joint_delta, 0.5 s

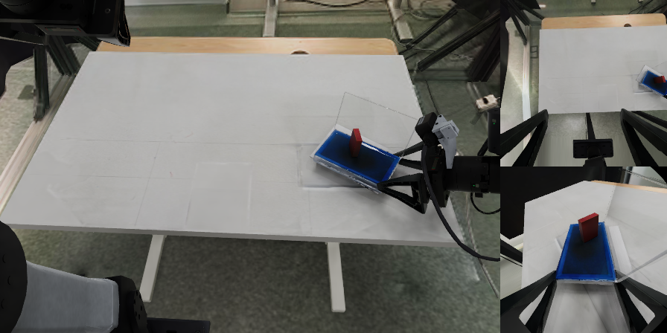R joints 19 102 27 36 -41 -16, 298 -92 34, 35 81 -47, 86 -47 -18, 85. L joints 12 77 99 -83 6 12, 278 351 314, 49 -1 -87, -3 -100 0, 98. Camera -80 126 546, 59 6 -80, 6 -100 -3

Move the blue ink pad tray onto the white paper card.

R502503500538537503493
